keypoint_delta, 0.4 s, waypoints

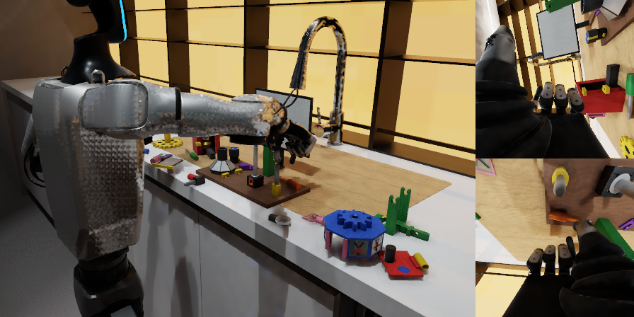R 113 312 867, -11 98 15, -80 0 -59, 23, tips -5 -76 141, -4 -115 143, 3 -82 91, 19 -84 92, 32 -91 85. L -133 223 1016, 93 -25 -26, 23 -14 96, 82, tips -13 51 139, -15 155 138, 6 89 85, 19 95 84, 32 100 78. Camera 378, 0 33 94, 100 0 0

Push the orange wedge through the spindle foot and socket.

R515512501491500504480495503t500500500i500500500
